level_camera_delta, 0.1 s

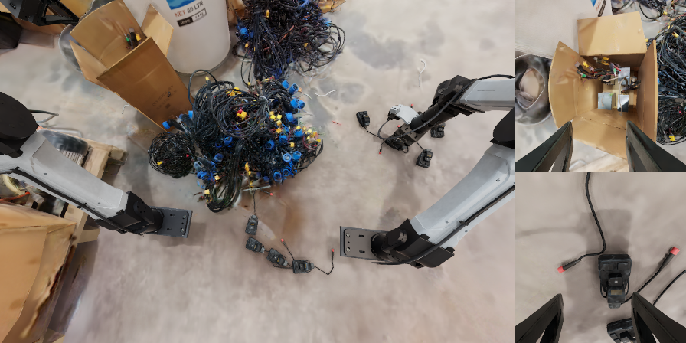R 513 661 289, -1 100 -1, 75 1 66, 62. L -432 273 433, 15 85 51, 67 29 -68, 50. Camera 738, -4 97 24, 100 4 0

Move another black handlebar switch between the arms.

R514503501499497499501 L500500500500500500501
